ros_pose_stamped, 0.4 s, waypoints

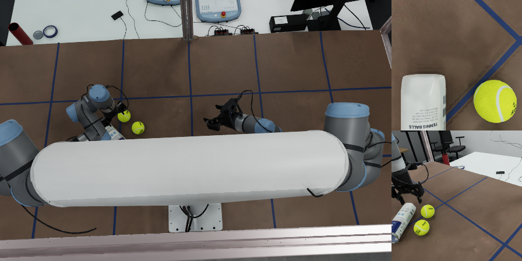R 373 -95 288, 50 66 -55, 74 -66 -12, 87. L 437 383 110, 0 0 -100, 70 -72 0, 87. Camera -172 -24 1587, 34 0 -94, -5 -100 -2
right_pose: {position: {x: 0.3726, y: -0.0954, z: 0.2881}, orientation: {x: -0.816, y: -0.334, z: -0.407, w: 0.239}}
right_gripper: {position: 0.0869}
left_pose: {position: {x: 0.4367, y: 0.3828, z: 0.1102}, orientation: {x: -0.926, y: -0.377, z: 0.000, w: 0.003}}
left_gripper: {position: 0.0871}

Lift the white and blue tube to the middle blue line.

right_pose: {position: {x: 0.3724, y: -0.0954, z: 0.2880}, orientation: {x: -0.816, y: -0.334, z: -0.407, w: 0.239}}
right_gripper: {position: 0.0873}
left_pose: {position: {x: 0.3644, y: 0.4130, z: 0.0933}, orientation: {x: -0.926, y: -0.377, z: -0.001, w: 0.001}}
left_gripper: {position: 0.0876}
